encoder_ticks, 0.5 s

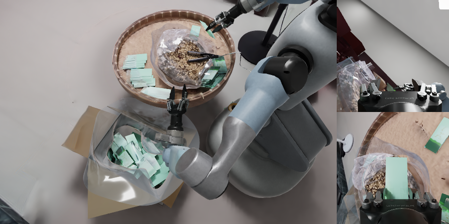R joints -13 36 -25 126 146 -8 58, 440 -26 619, 41 55 -72, -17 -74 -66, 51. L joints 99 -14 -7 -90 -123 -27 86, 289 318 618, 66 -67 33, -64 -28 71, 70. Camera -78 682 1406, 35 -29 -89, -65 -76 -1
1902,2452,1767,3478,3711,1961,2710,51,3171,1884,1963,1028,651,1746,3030,70

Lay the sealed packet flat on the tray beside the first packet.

2047,2612,1717,3293,3725,2113,3042,44,3209,1857,1898,1028,688,1770,3014,71
